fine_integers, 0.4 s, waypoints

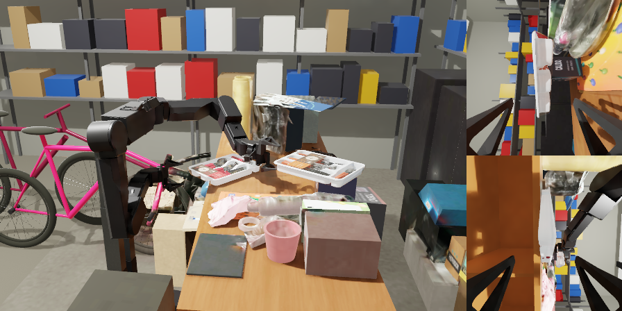R 263 158 16, 86 51 0, 1 0 100, 99. L 722 106 163, 90 -43 0, 0 0 -100, 100. Base. Camera 975 -1593 794, -24 91 -34, 97 25 0
26260,15830,1590,9124,15941,15942,9889,72249,10572,16253,-9653,15251,-15315,9970,0,0,0

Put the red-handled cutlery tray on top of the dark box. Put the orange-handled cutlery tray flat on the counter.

32610,19350,1699,9095,15939,15869,9890,79240,7141,16739,-9696,15168,-15324,9891,-2,0,2
